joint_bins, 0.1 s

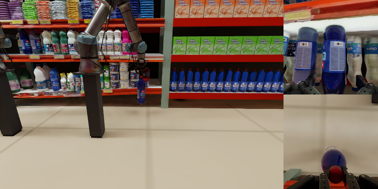R joints 36 -55 120 -154 -90 -56, 405 -679 392, -1 1 -100, -4 100 1, 30. L joints 118 -68 133 -232 -129 8, 501 576 750, 96 -20 -18, 20 98 -1, 87. Camera -962 -732 644, 95 3 -30, 3 -100 0

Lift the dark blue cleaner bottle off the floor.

137 117 130 137 128 135 0 128 128 128 128 128 128 255
